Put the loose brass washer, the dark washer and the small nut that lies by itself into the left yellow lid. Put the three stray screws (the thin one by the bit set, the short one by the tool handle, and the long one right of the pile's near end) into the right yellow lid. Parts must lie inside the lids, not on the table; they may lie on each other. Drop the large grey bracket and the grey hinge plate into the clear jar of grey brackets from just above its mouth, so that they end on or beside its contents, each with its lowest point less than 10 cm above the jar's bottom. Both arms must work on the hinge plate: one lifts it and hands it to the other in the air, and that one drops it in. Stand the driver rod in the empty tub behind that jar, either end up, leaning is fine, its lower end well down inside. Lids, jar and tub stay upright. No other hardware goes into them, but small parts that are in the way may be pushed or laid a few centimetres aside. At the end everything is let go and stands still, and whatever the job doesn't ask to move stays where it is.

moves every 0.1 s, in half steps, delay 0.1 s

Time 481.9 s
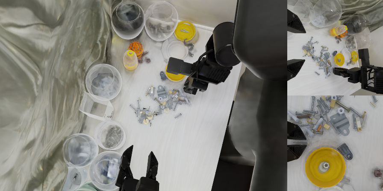C578 R542760313486599503525501597007e614646329 L498709252510563577594520471056e566640179

R503502503
R503502503
R503502503
R503472503
R503442503
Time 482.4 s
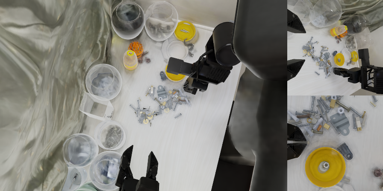C578 R542760314486599504524500597005e614645330 L498709252510563577594520471056e566640179

R498420499
R498414501e525482514
R498448499e513490517
R497484505
hold
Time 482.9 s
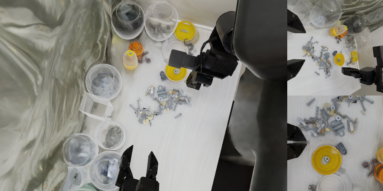C578 R542744314486599504525500597005e619642332 L498709252510563577594520471056e566640179

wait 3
R495504512502502501497e499502496
R483514551509508504497e497502490
R474526599521516508497e496504480
R469530640531520512497e494504473
R483526659532520511497e493504469
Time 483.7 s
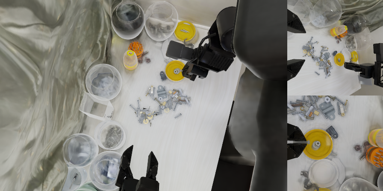C578 R538747329482597516531490594005e618642329 L498709252510563577594520471056e566640179

R498518667534518509497e493504467
R514510658533514505497e493502467
R524504633528510502497e494502471
R526502599523506502497e495500476
R520502557515502500497e498500484
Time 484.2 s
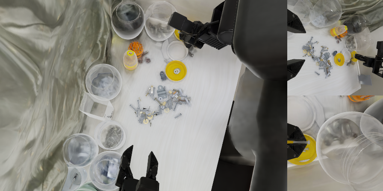C578 R539750368479587545543467584005e617643322 L498709252510563577594520471056e566640179

R511504518e500500492
hold
hold
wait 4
R507518502
R513534502
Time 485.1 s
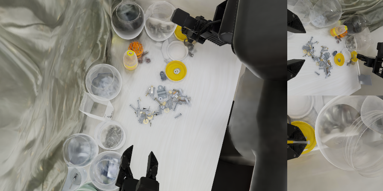C578 R541751373479585549543463582005e616643321 L498709252510563577594520471056e566640179

R515536502
R507518502499500498514e503502532
R501504504500500500513e504500530
R499498502500498500510
R501502496
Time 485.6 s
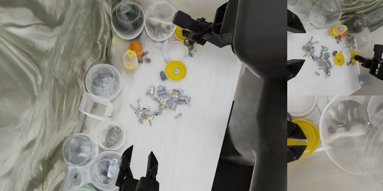C578 R543756373479585549544463582014e616644324 L498709252510563577594520471056e566640179

hold
hold
hold
R493474496
R484446494
R485458500e515490516
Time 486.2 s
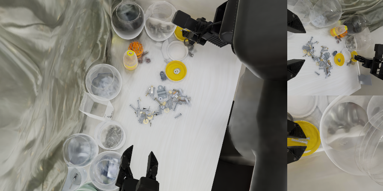C578 R542753372480585548543464583016e617643325 L498709252510563577594520471056e566640179

R496486501e509494518
hold
hold
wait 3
R497500497500498500500e501498498
R489500484497492503500e503498495
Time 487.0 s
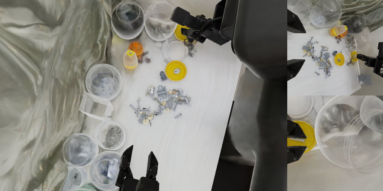C578 R541749372479585548543464583016e618642326 L498709252510563577594520471056e566640179

R480500468493484504500e506494492
R475500451491478505500e509492487
R471498435489472505500e510490483
R473496420485466504500e513488480
R477494411482462503500e515486479
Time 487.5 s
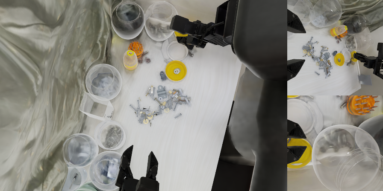C578 R535749361468587536527472592016e620641324 L498709252510563577594520471056e566640179

R486490406482462501500e514486477
R493488402480462497500e514484477
R501486402482462495500e512484478
R508484406482464495500e512484478
R517484414484468494500e513484480
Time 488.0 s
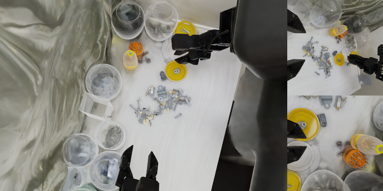C578 R532746337461592508491488599016e623637319 L498709252510563577594520471056e566640179

R521484427485472492500e512486482
R520486440488476493500e508488485
R515488458492484494500e507490488
R513492473496492495500e504494493
R503494489e501498496
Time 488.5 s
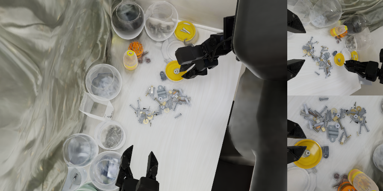C578 R537743322467594490470499595016e626634315 L498709252510563577594520471056e566640179

hold
hold
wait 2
R496502501499498502500e499502502
R484504501499494504500e495506504
R471506502500490506500e487514506
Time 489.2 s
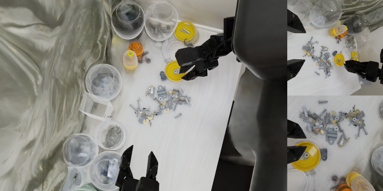C578 R536743321466594489469500595016e626634315 L498709252510563577594520471056e566640179

R453506503499484511500e479522508
R442510502499478513500e472528512
R436512502500474515500e465534514
R430510497498468515500e459536516
R432512497498464513500e453538518
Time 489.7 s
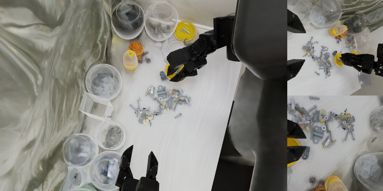C578 R524745319460589480450498587016e619640317 L498709252510563577594520471056e566640179

R434512494499460513500e447540519
R441512492499456513500e444538522
R449512490498454509500e440536523
R461514495500454506500e436534525
R468514497501452504500e434532525
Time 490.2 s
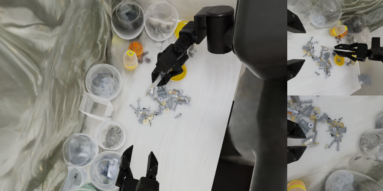C578 R511748314464585461420493560016e606649322 L498709252510563577594520471056e566640179

R482514497501450502500e434528525
R488512501500452500500e434524523
R498512507501454498500e434520523
R501508510503456497500e438516522
R506506513503458495500e440512522
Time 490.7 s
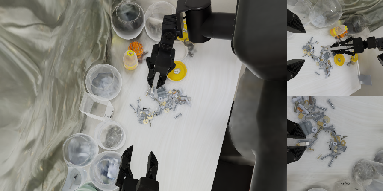C578 R510751313486585450402494518016e591655328 L498709252510563577594520471056e566640179

R509504516501460496500e443510520
R509502518501466496500e449506519
R507500519501472498500e459504516
R506500515501476498500e468502511
R504500513501484498500e476502509
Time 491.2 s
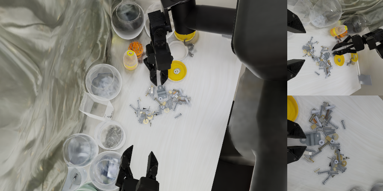C578 R514752315505586449401498487016e579657332 L498709252510563577594520471056e566640179

R501498510502492499500e485500506
R500498506e494500502
hold
hold
hold
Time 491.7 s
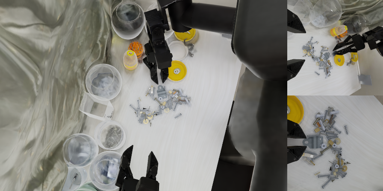C578 R515752317510587451402500479016e576657333 L498709252510563577594520471056e566640179

hold
R501512481
R500522465
R502522458
R505518467e505498517
R505514474e508498527
R511518488
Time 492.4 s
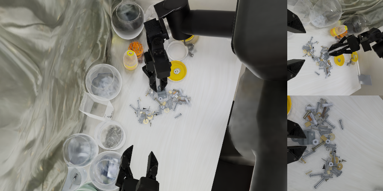C578 R514756310509587451402499481016e576657333 L498709252510563577594520471056e566640179

R507516494
R501510502
R501504502e499498525
R501504504e501498525
R510504505501498498512
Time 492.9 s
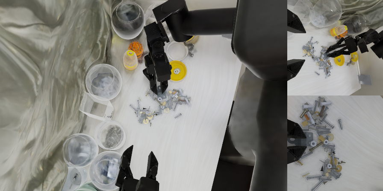C578 R515758308509586450402499480016e576657337 L498709252510563577594520471056e566640179

R514504504501500498512
R516506506499500498509
R514504504e511496530
R514506504502500499513e512494536
R518506505504496499513
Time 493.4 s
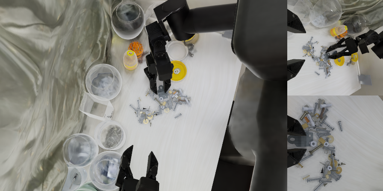C578 R516758309509586450402499481029e578657340 L498709252510563577594520471056e566640179

R517506501501498498509
R511504501
R507504502e503498512
R507504502e503498512
R506504505
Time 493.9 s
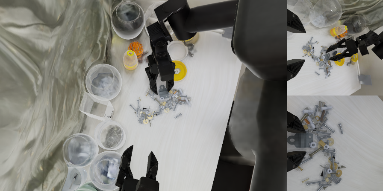C578 R518759309510586450402500480039e579656343 L498709252510563577594520471056e566640179

R505504503
R505504503
R505504503
R505504503
R505504503
R505502503
R501500504e503500495
R494496502501500502500e500504477
R491492498e500506458
R495490497498506501500e502506448
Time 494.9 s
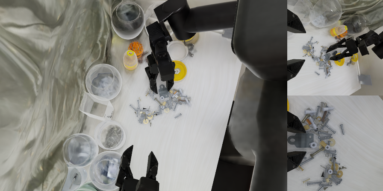C578 R518759309510587452402499478040e579656341 L498709252510563577594520471056e566640179

R501492498498506499500e502504449
R506496498e502502464
Re501500483
hold
hold
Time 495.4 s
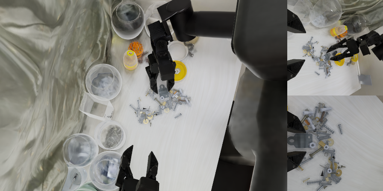C578 R518757309510586451402500480040e578657332 L498709252510563577594520471056e566640179

hold
hold
R501502502500500500488
R500504506500498500488
R498506507500498500491
R495508506e501498533
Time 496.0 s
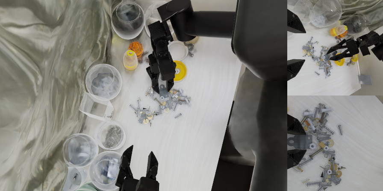C578 R518758309510586450402500480030e578657333 L498709252510563577594520471056e566640179

R498510501e505496538
R506508505
R500500500500500500500
hold
hold
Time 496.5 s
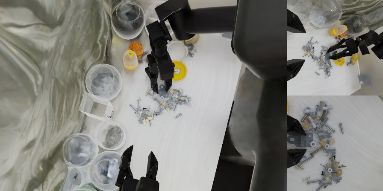C578 R517758309510586450402499480029e577657338 L498709252510563577594520471056e566640179

hold
R498502501
R493504498
R489504499
R489502499e492496529
R494502500e498496528
R506504505504494499500
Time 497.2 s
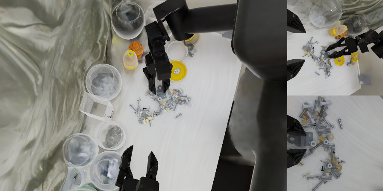C578 R515758308509585449402499481029e577657340 L498709252510563577594520471056e566640179

R503498503
R503492503
R506494500500500500512
R507498496500500500512e512496521
R509502495502500499509e514494525
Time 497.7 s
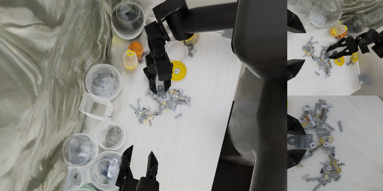C578 R516758308510586450402500480034e578656341 L498709252510563577594520471056e566640179

R510502497
R503498495
hold
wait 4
R499504496
R499508496500502500500
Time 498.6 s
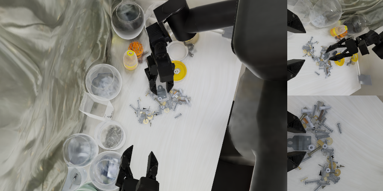C578 R517758308510586451402500480040e579656344 L498709252510563577594520471056e566640179

R499508496
R499508498
R498510499e493496521
R499506498e495496520
R503504503
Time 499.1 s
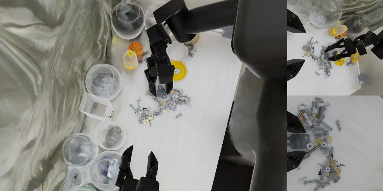C578 R517760307509586450402500481040e578656345 L498709252510563577594520471056e566640179

hold
hold
R501502504
R501502504
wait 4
R502502501500500500475
R502502501500500500475
R501504502502502499481
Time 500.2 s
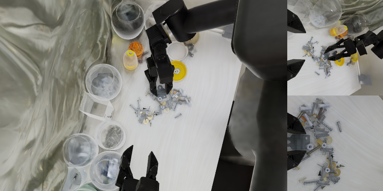C578 R517760307510586450402500480034e578655346 L498709252510563577594520471056e566640179

R501504502502502499483
R501504502502500499483
R501504504502500499483
R501480504
R503456503
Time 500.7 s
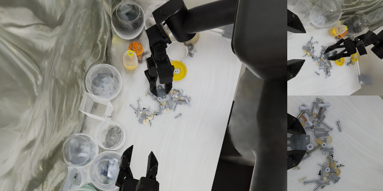C578 R517759307510586451402500480034e578655346 L498709252510563577594520471056e566640179

R499464498
R499488496
hold
hold
hold
R498498499513504502490
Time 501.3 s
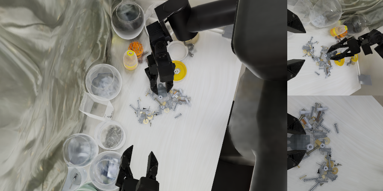C578 R517754307510587451402500480034e582655346 L498709252510563577594520471056e566640179

R498498501530508504490
R501492487535508505490
R503492482533508505490e534498474
R501492483532508503490e522498481
R503494489534506503490
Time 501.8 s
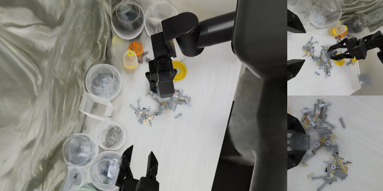C578 R516754309505597478401502489034e589655339 L498709252510563577594520471056e566640179

R500494485533508505490
R503496482532508503490
R504496484532508503490e485504469
R502496485532508503490e474506474
R497496490534506503490
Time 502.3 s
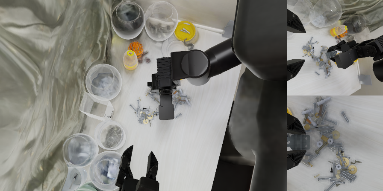C578 R517753309501599510400501498034e590655330 L498709252510563577594520471056e566640179

R496496487534508503490
R499498488519504501490
R501502487e484502502
R498464501e497504532
R497428503
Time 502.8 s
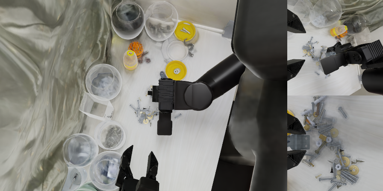C578 R517752308501596528400501503034e585656323 L498709252510563577594520471056e566640179

R491448498
R495484497
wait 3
R502500493498500501490e504500499
R507504479489500499490e512498497
R512508455476500496490e519496493
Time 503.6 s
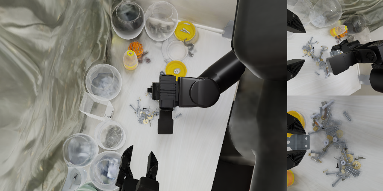C578 R517744307500596527400500502034e586656326 L498709252510563577594520471056e566640179

R513506436463502496490e528494488
R510498420456504498490e533492484
R504486413451508502490e539488483
R494468408444510508490e543486482
R481450412443512512490e546484480
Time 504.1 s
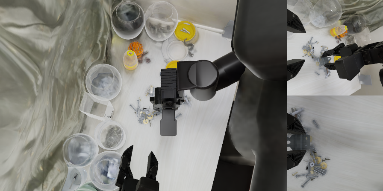C578 R519744289502600494400502503034e593655324 L498709252510563577594520471056e566640179

R470432423445514518490e546482480
R459416437448518523490e545480483
R455410459453520524490e543480483
R454408478459518524490e537480485
R459418495469516521490e530484487
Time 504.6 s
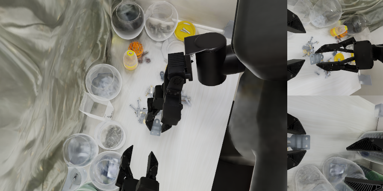C578 R509722269479581445403487519034e604650320 L498709252510563577594520471056e566640179

R469434501478514517490e524486491
R480460504487510512490e515490494
R492484502495504506490e507496496
hold
hold
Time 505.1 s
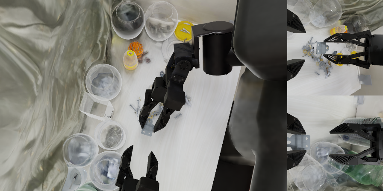C578 R503711268466569436406480528034e609647318 L498709252510563577594520471056e566640179

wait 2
L506506521
L513510538
L514506540
L509504531
L506504527
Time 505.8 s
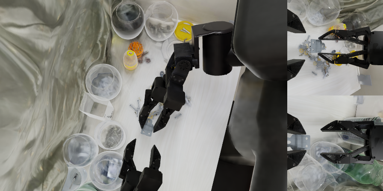C578 R503711268466569436406480529034e609647318 L500711257510563577594520471056e567641182

L505504526
L504502522
L503502518
L501502518
L499500513
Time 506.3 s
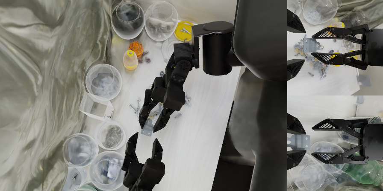C578 R503711268466569436406480529034e609647318 L502712262510563577594520471056e568642184

L501500512
L502502514
L501502512e496498495
L498500507500500500460e495498491
L501498502500500500460
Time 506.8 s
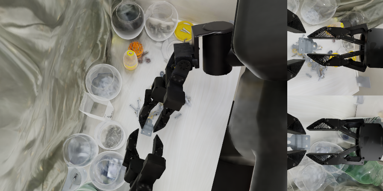C578 R503711268466569436406480529034e609647318 L502713264510563577594520471052e568643185

L499498502502500499468
L501498502500500500483
L501498502500500500483
L501498502500500500483
hold
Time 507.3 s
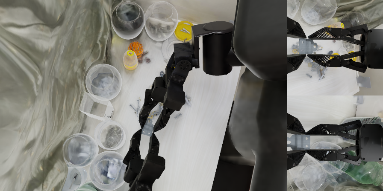C578 R503711268466569436406480529034e609647318 L502713264510563577594520471034e568642184

hold
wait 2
R500500500500500500516
R500500500500500500516
R500502500500500500512
R500502500500500500505
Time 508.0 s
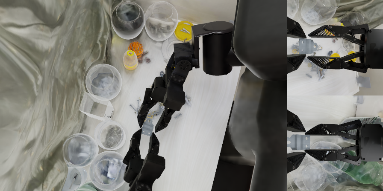C578 R503711268465569436406480529045e609647318 L502713264510563577594520471034e568642184

hold
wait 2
R510482522
R519464544
R525456557e530488562
R525458557e530488577
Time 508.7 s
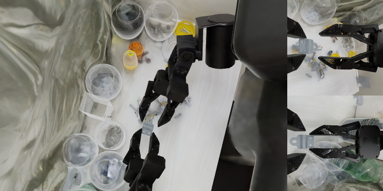C578 R505706274465569436407480529048e611646320 L502713265510563577594520471034e568642184

R518476532
R507492510
R504500501
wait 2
L493490477
L487480454
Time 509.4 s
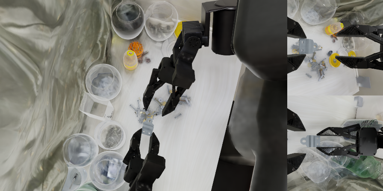C578 R507702280465569437406479529048e615645329 L502712264510563577594520471034e568642184

L474476437491490505490
L467474435481480507490
L466472441477474507490
L464472448477472507490
L459472451477472509490
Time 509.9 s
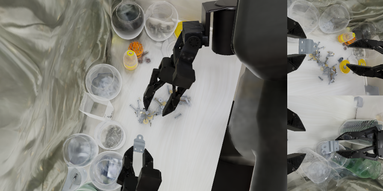C578 R507702280465569436406479529048e615645329 L495706250498572569596520482034e574637181

L455472453477472509490
L454472455477472509490e520484498
L452472456479472508490e510486493
L454484457477474509490
L455494461480476510490
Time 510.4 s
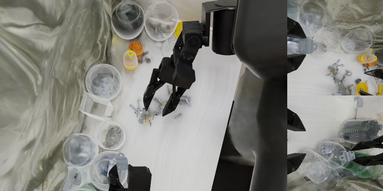C578 R508702280465569436406480529048e615645329 L483701237477584549597525503034e580634183

L470494482490486507490e491502492
L476508488493490504490e483502484
L480520489490492503490
L480522489492492502490
L481514493495494504490
